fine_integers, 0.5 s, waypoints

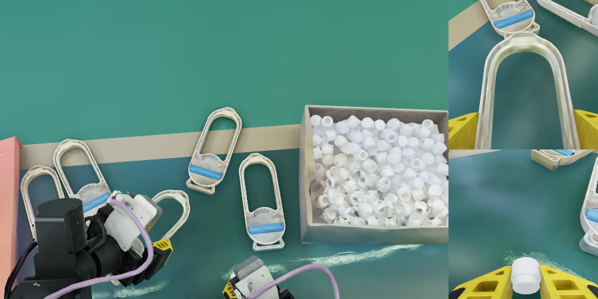R 200 -14 22, 77 39 -50, 46 -89 1, 19. L 288 131 64, 52 -55 -65, -72 -69 1, 68. Camera 57 24 806, 44 -4 -90, -9 -100 0
19979,-1439,2163,-24686,-6069,-14243,1898,28775,13102,6421,23785,-10173,10877,6795

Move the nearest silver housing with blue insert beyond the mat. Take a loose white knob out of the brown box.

19930,-1479,1705,-24671,-6038,-14216,3570,28611,13007,6284,23784,-10179,10794,5456
